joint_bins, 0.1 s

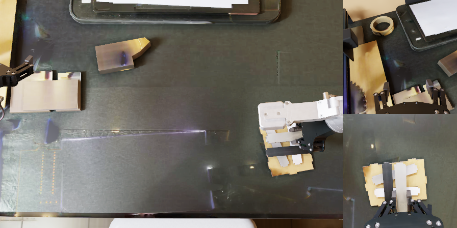R joints 96 63 -126 -108 29 25 46, 333 -221 38, -3 24 -97, 100 10 0, 17. L joints 3 11 -24 -116 23 53 -58, 458 335 136, 78 -18 -60, -24 -97 -3, 71. Camera 151 15 856, 27 2 -96, 1 -100 -2

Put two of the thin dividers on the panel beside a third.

127 130 127 126 127 128 127 6 128 128 128 128 128 128 128 255
